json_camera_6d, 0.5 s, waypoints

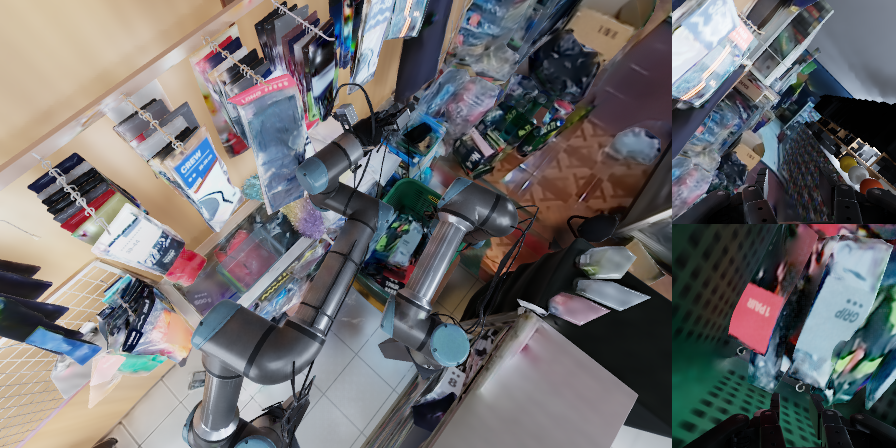R 494 -19 1719, -2 27 96, -98 -17 3, 31. L 167 -290 843, 73 -61 30, 52 23 -82, 50. Camera 1252, 0 -35 -94
{"right": {"position": [0.494, -0.019, 1.719], "rotation": [-0.172, 0.947, -0.273, -0.985, -0.171, 0.026], "gripper": 0.031}, "left": {"position": [0.167, -0.290, 0.843], "rotation": [-0.433, -0.759, -0.487, 0.522, 0.229, -0.821], "gripper": 0.050}}

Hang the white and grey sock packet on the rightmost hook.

{"right": {"position": [0.463, -0.022, 1.857], "rotation": [-0.459, 0.888, 0.039, -0.808, -0.435, 0.397], "gripper": 0.032}, "left": {"position": [0.167, -0.290, 0.843], "rotation": [-0.432, -0.758, -0.488, 0.524, 0.230, -0.820], "gripper": 0.050}}
